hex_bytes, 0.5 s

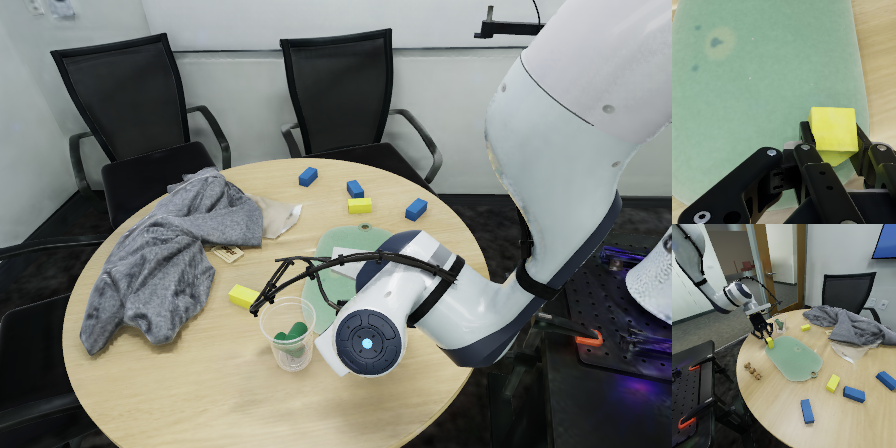R 58 601 477, 11 71 70, 98 3 -19, 29. Camera 651, -2 64 77, 100 3 0

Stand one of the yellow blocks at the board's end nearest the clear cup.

7F980880081C8067FA53C
